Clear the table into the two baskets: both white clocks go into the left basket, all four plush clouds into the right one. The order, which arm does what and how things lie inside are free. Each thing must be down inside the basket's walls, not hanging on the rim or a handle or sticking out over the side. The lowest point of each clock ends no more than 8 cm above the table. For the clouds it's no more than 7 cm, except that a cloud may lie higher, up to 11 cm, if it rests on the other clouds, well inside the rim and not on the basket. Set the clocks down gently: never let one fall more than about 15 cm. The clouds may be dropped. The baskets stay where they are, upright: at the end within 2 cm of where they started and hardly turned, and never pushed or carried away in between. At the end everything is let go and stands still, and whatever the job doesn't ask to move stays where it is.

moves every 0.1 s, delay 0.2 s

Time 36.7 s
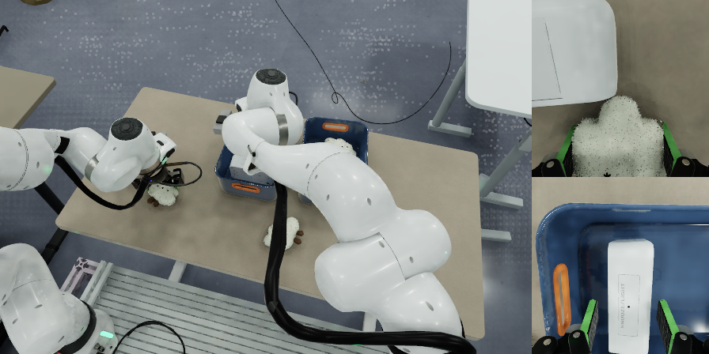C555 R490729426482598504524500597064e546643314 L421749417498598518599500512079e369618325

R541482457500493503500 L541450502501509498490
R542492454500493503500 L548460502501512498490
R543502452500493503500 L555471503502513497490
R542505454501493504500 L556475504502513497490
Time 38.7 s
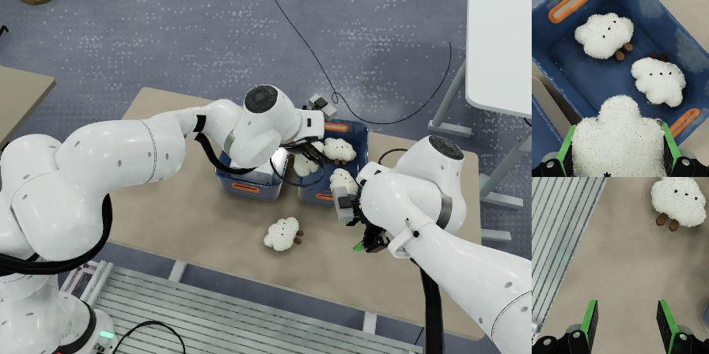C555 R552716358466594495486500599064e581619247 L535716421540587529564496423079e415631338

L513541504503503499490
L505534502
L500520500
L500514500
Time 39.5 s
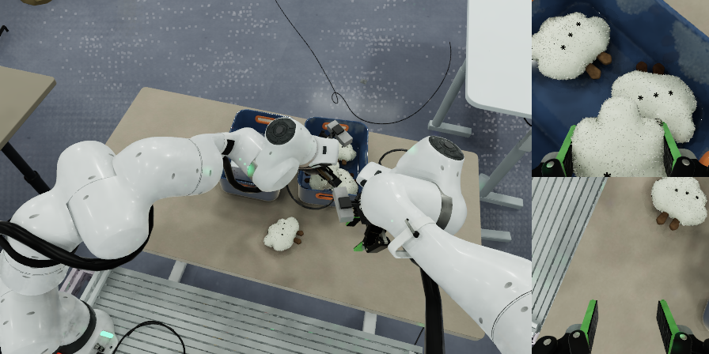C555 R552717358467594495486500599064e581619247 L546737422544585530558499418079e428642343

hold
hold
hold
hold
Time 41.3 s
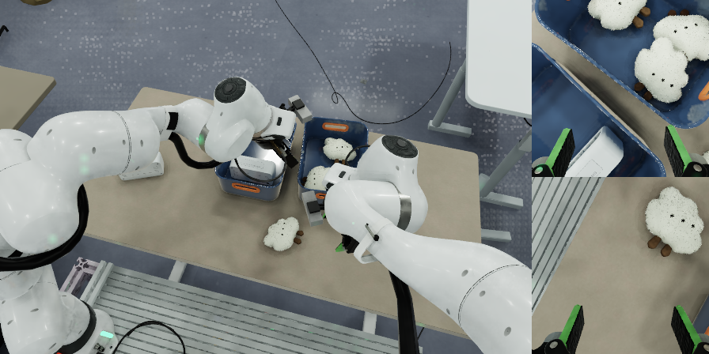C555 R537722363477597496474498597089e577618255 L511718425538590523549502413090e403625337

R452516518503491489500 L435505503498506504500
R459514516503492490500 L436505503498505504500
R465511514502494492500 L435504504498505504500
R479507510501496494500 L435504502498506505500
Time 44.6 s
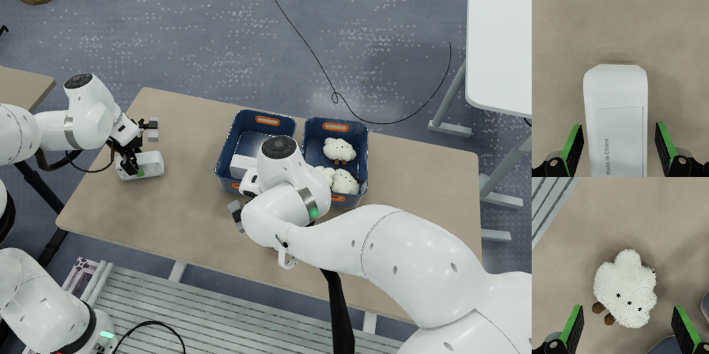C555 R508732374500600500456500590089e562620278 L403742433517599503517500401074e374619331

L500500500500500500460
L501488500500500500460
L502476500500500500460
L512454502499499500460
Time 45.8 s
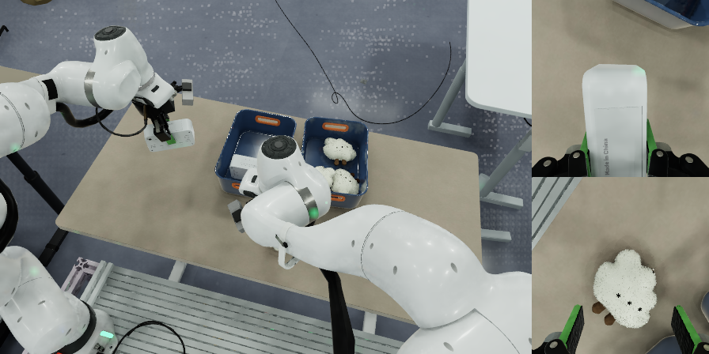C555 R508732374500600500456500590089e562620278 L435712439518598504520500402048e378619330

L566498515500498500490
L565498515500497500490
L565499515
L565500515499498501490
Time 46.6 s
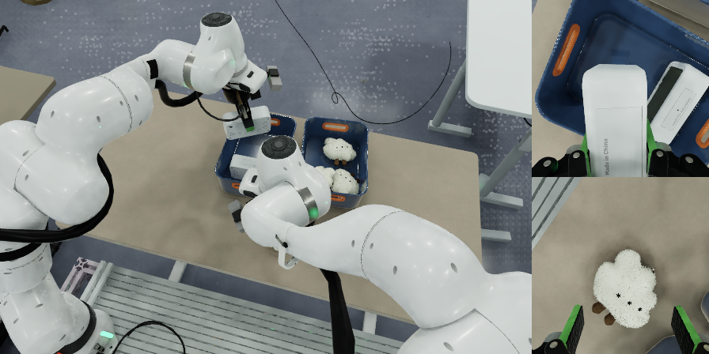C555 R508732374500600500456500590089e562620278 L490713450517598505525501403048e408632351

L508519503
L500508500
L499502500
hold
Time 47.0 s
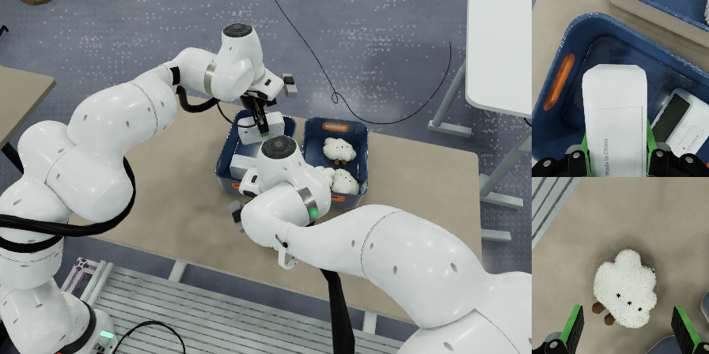C555 R508732374500600500456500590089e562620278 L497721452516599505526500403048e415638355

hold
hold
hold
hold
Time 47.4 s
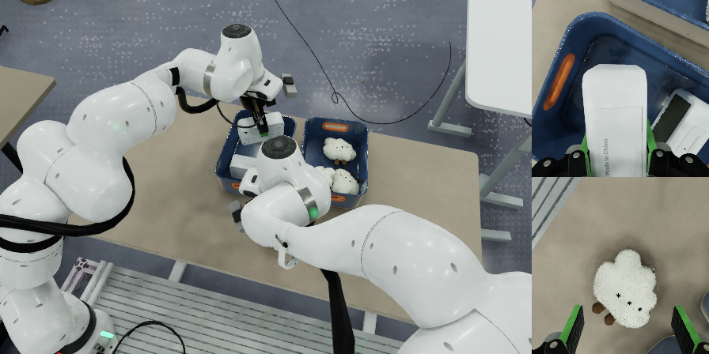C555 R508732374500600500456500590089e562620278 L497721452516599505526500403048e415638355

R500509500 L500510500
R500518500 L500521500
R500532500500502500500 L501535501
R500538501500503500500 L501540501
R500533501 L501532501
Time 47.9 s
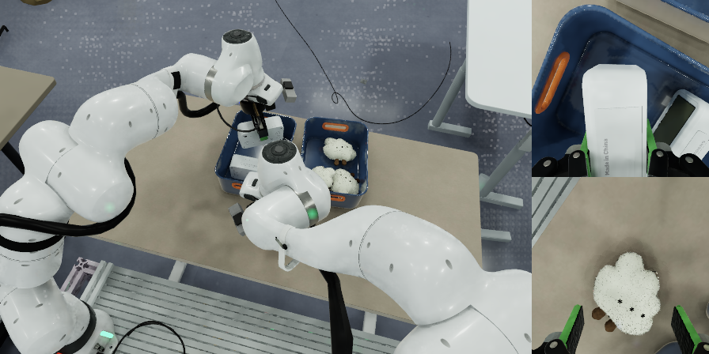C555 R508737373500600500457500590089e561621280 L497727452516599504526500403048e415639356

R500525501500502500500 L501523501
R500515500 L501512501
R500512500 L500510501
R499506501 L501504501
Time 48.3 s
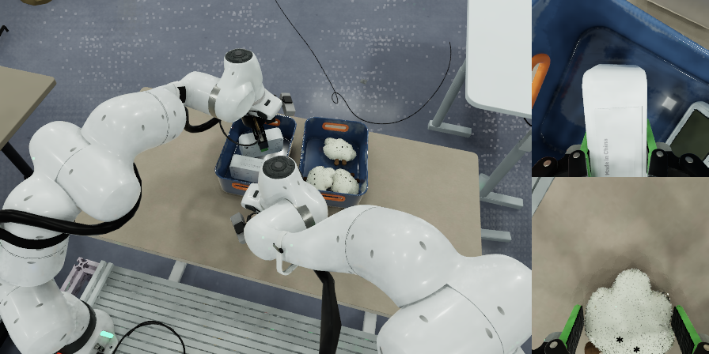C555 R508749373500600500460500592089e559622285 L497739452516599504526500403048e417641358

R499502501
hold
hold
hold
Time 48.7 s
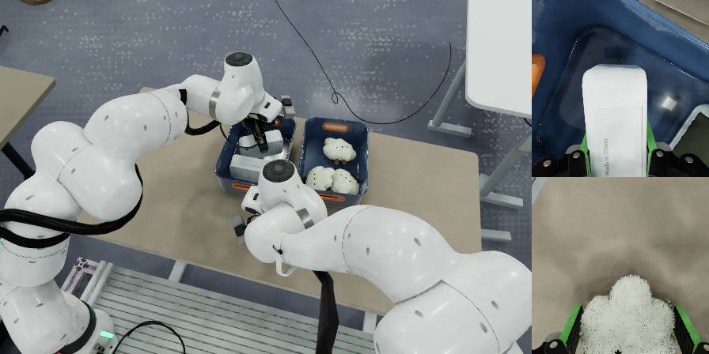C555 R508751373500600500460500592089e558623286 L497741452516599504526500403048e418642358

R500501501500500500460 L500500500500500499540
R500500501500500500460 L500500500500500499540
R500501501500500500460 L498490500500500500540
R501502500500500500460 L498480499500500500536
R501491500500500500460 L486463496500500501526
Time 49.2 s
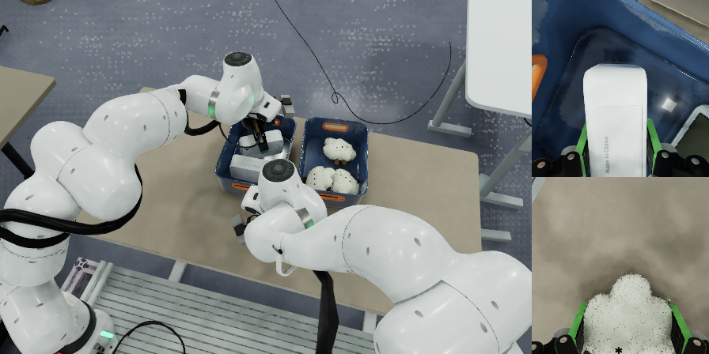C555 R508751373500600500460500592079e558623286 L497740452517598505526500403059e417641358

R501479501500500500460 L475455493500499501517
R502456504 L459459488499499501509
R504443507 L450469485
R509440516501501501490 L443482484
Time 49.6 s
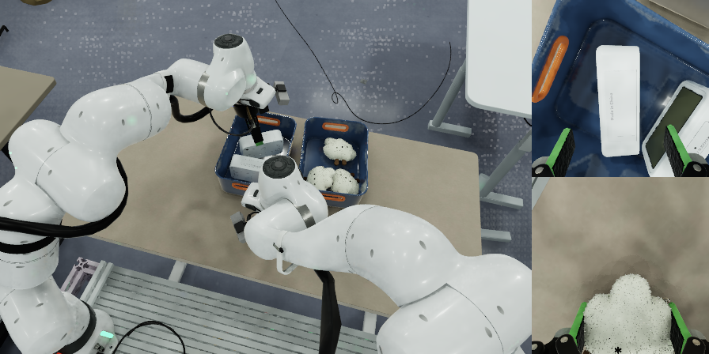C555 R508746374500600500460500592078e559622284 L490725450517598505526500404090e410635353

R513445525 L442485483
R520460539502500500490 L451489485
R523470547503500500490 L460492488
R525488555504501501490 L474496493
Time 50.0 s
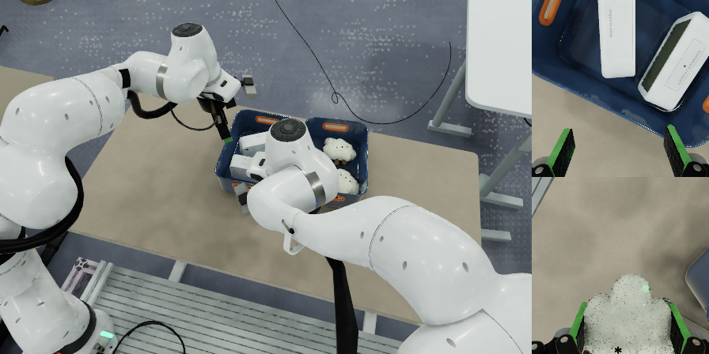C555 R513723383500600503462497592078e563620279 L468715444516599504527499404090e396625343

R525497555504501501490 L481497495
R526500557504500501490 L491499498
R526500557504500501490 L497501499
R526500557504500501490
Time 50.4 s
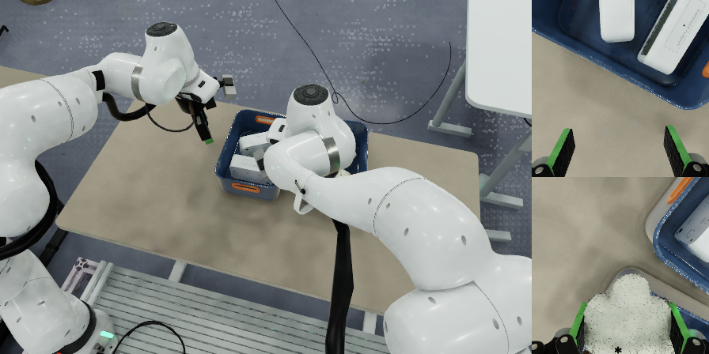C555 R524719405499600508463492593078e563623289 L457713441517599504526500404090e389621338

R524501557505500501490
R523505556505501501490
R524508556504501501490
R522520550503500501490
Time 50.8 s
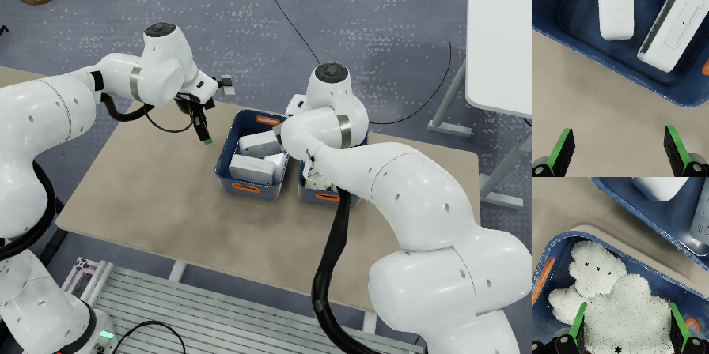C555 R536720428499599515464486592078e562630303 L457713441516599504526500404090e389621338

R518529544503500501490
R509530526
R503525514502500501490
R499514504
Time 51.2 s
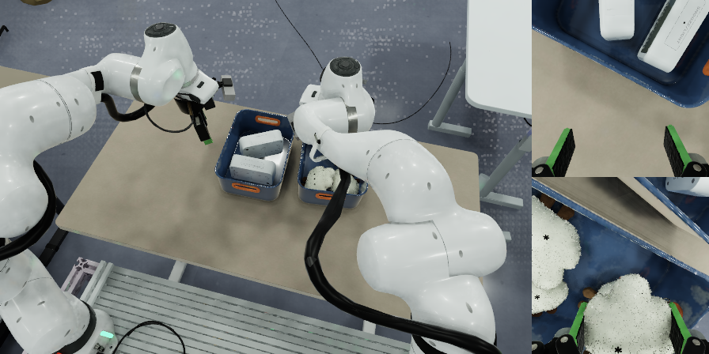C555 R545731447498598519466482592078e563640317 L457713441516599504526500404090e389621338

R500510502
R500504501
hold
R498497500
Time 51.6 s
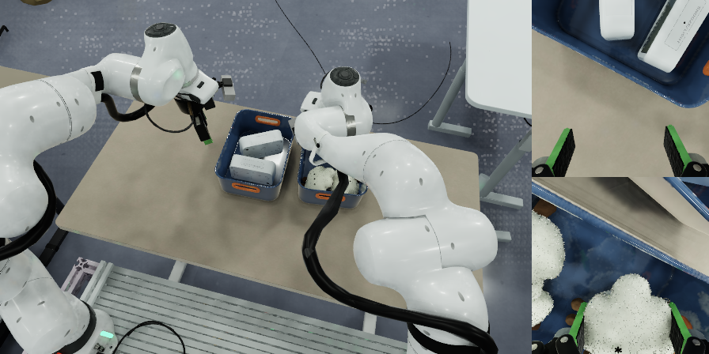C555 R546738449498598520466481592078e562644321 L457713441516599504526500404090e389621338

R498497500
R499498500
hold
hold
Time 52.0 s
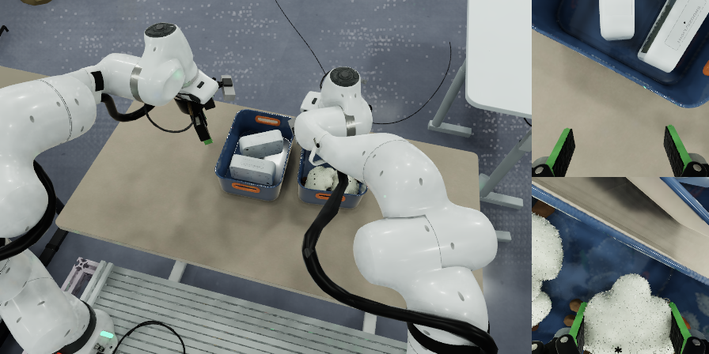C555 R546738449498598520466480592078e562644321 L457713441516599504526500404090e389621338

hold
R500499500500500500514
R500499500500500500511
R500488500500500500511
R500478499500500500506
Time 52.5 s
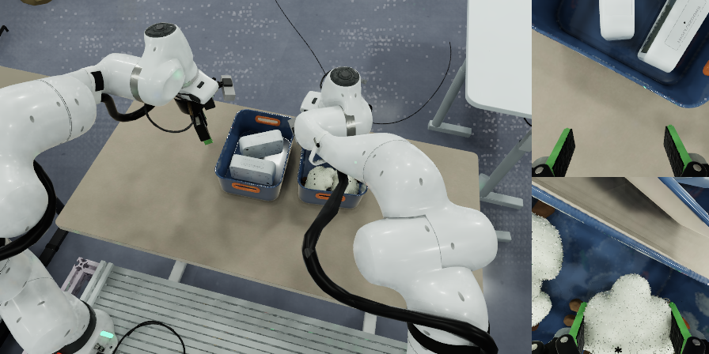C555 R545737449497598520466480592081e563644320 L457713441516599504526500404090e389621338

R501461493
R503453487
R504458477
R505469470
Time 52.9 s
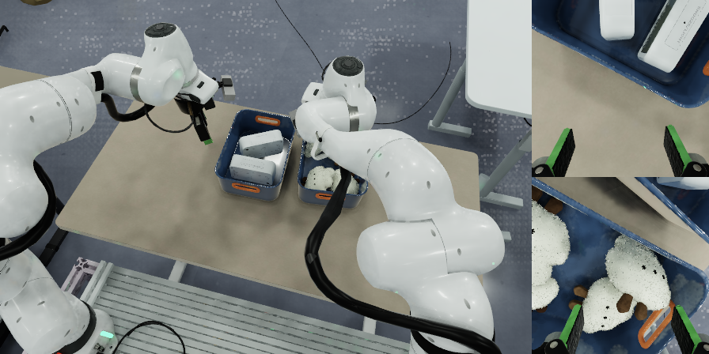C555 R546726448497598521466479592089e563640317 L457713441516599504526500404090e389621338

R504484474
R503489484
R501496495
hold
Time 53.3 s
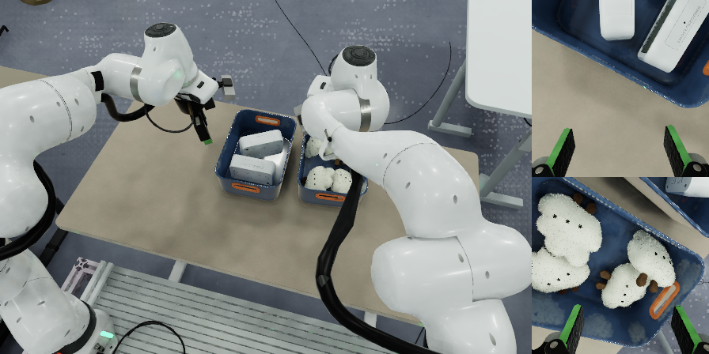C555 R547714438497598520466480592089e565632307 L457713441516599504526500404090e389621338

hold
hold
hold
hold
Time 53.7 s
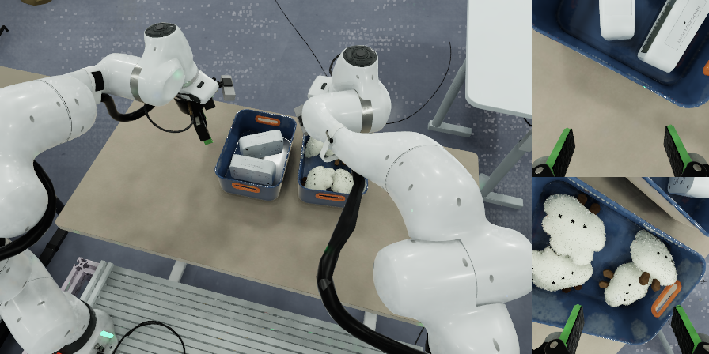C555 R547713437497598520466480592089e565631305 L457713441516599504526500404090e389621338

hold
hold
hold
hold
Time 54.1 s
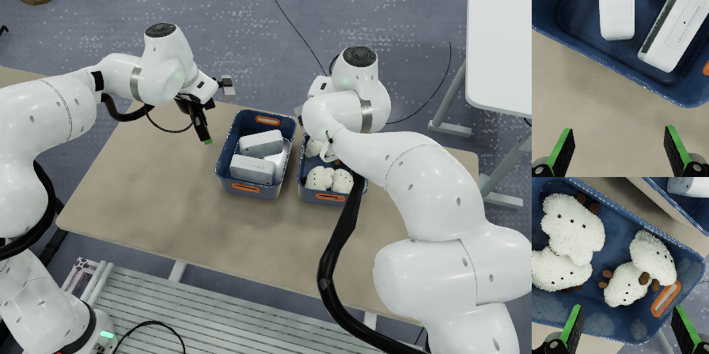C555 R547713437497598521466480592089e565631305 L457713441516599504526500404090e389621338

hold
hold
hold
hold
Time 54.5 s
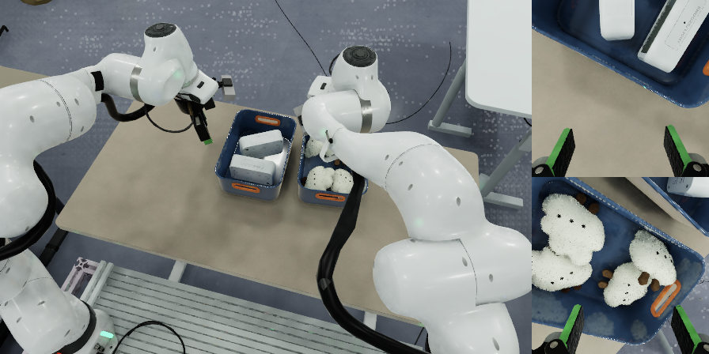C555 R547713437497598521466480592089e565631305 L457713441516599504526500404090e389621338

hold
hold
hold
hold
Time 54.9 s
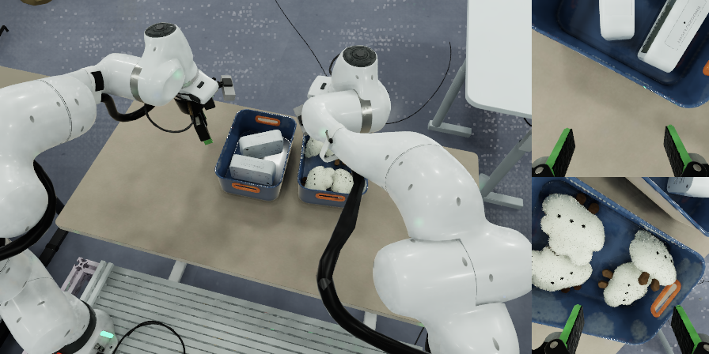C555 R547713437497598521466480592089e565631305 L457713441516599504526500404090e389621338

done
